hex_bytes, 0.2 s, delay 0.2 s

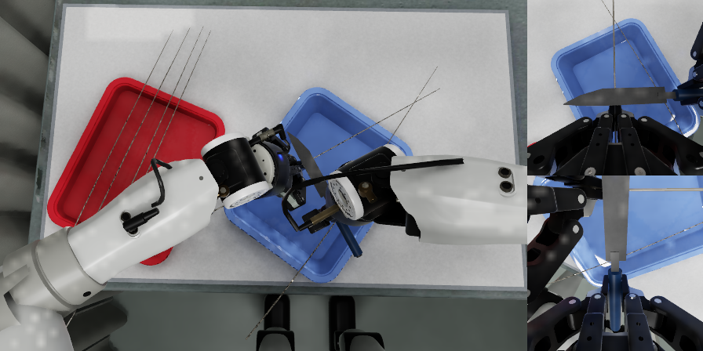R 107 656 42, -4 99 -10, 88 8 47, 15. L 50 671 115, 45 88 18, 43 -4 -90, 4. Camera 837, -1 99 15, 100 1 0

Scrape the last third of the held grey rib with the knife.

7FF8567EB8067FF7F3FFF7FF8018047FD7F87FCFAA
